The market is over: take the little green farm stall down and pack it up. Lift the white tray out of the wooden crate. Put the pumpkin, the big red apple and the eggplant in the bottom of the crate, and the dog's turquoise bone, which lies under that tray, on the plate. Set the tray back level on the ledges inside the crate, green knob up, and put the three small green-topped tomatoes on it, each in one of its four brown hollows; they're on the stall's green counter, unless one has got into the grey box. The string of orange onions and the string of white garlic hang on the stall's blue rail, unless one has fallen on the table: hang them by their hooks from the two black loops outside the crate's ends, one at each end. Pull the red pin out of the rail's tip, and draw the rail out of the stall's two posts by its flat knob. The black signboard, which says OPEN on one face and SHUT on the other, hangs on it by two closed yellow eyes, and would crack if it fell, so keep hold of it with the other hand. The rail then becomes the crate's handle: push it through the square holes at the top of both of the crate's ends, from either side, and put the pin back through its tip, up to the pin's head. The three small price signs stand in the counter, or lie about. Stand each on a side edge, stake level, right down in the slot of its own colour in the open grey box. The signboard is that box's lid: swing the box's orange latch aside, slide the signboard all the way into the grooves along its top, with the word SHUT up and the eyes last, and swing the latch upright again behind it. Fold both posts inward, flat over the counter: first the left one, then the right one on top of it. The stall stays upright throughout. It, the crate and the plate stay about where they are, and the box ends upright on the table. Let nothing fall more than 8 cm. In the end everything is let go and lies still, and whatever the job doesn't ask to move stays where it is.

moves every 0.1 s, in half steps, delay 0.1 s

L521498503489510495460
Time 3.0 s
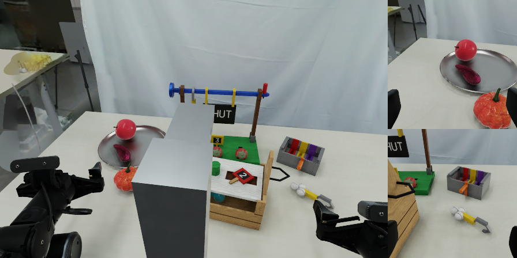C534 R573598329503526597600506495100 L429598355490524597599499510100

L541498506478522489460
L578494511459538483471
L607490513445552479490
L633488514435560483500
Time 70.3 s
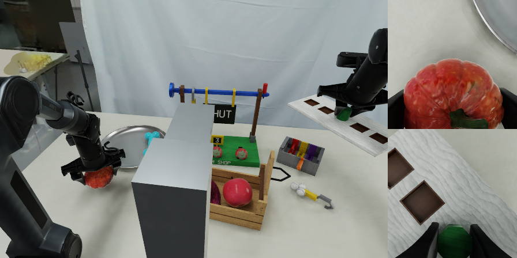C534 R595578385514586550596500473026 L430630381491597523590498544080

L640418573507544481490
L654416575510552482490
L663424566511562490490
L664428560511570494490
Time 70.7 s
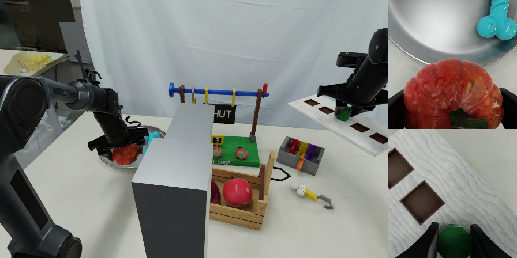C534 R595578385514586550596500473026 L454616395508595530598486517080

L656436545515580504490
L648444532518588512490
L633458510519592518490
L621468497517596522490
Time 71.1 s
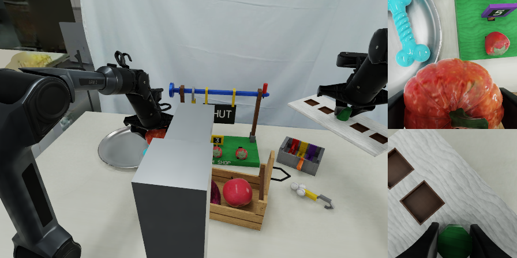C534 R595578385514586550596500473026 L475608402518593532597490476080

L604480481516594526490
L593488473514592528490
L574494465512582527490
L559498463508574525490
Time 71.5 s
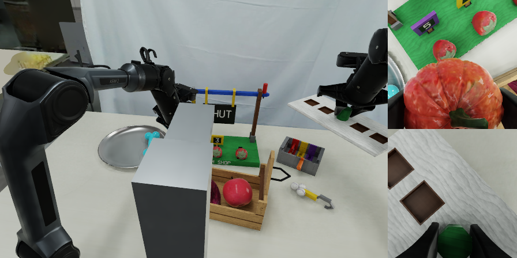C534 R595578385514586550596500473026 L492606399522593529573504431080

L545504459503564522490
L536508455499560522490
L524516444493558523490
L517522435489558526490
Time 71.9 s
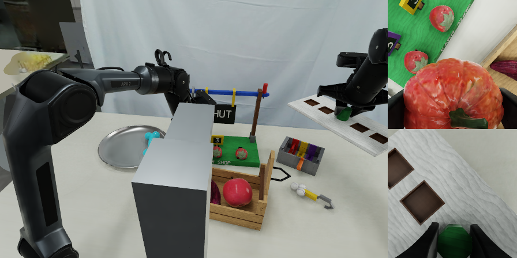C534 R595578385514586550596500473026 L499609391518596521539512409080

L508532424486558526490
L499540417480558527490
L491544419477552523490
L487546421477546521490
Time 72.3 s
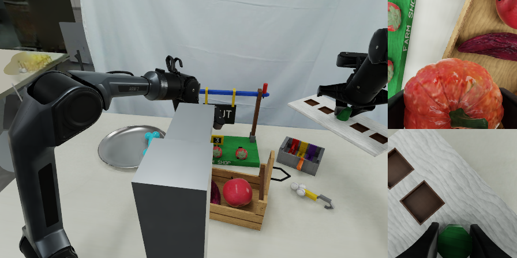C534 R595578385514586550596500473026 L500613382511599510512509401080

L491554447484530512490
L500564470489516506490
L504572485494506503490
L512574496
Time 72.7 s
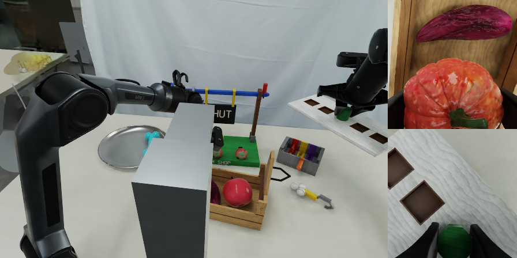C534 R595578385514586550596500473026 L497623374503600500496500400080

L514562498
L512552498
L512530498
L510512497
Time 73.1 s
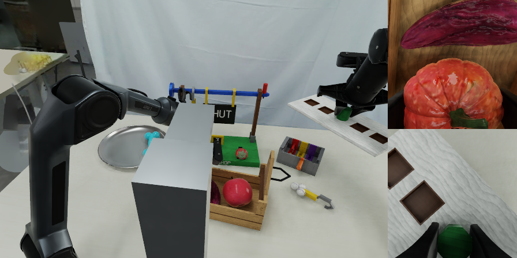C534 R595578385514586550596500473026 L497633374503600500496500400080

L510502497497502496514
L512502496497502496512
L510502497497502496508
L508500497
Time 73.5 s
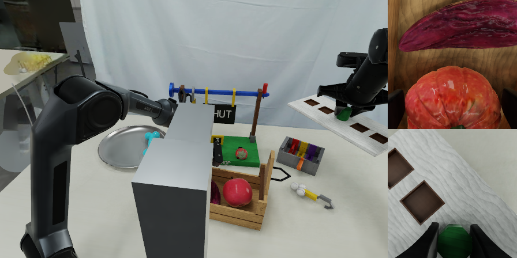C534 R595578385514586550596500473026 L498634374504600500495500400091

L506500497
L504500499
hold
hold
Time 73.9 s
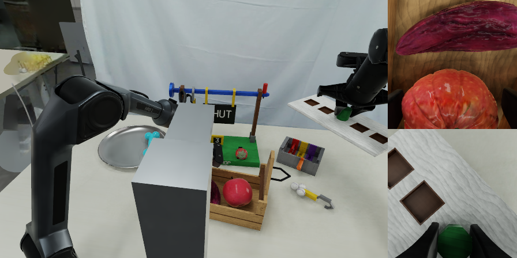C534 R595578385514586550596500473026 L498634373504600499495499400091

hold
L502496502
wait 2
L498476502
L496454503502498500500
L494424503
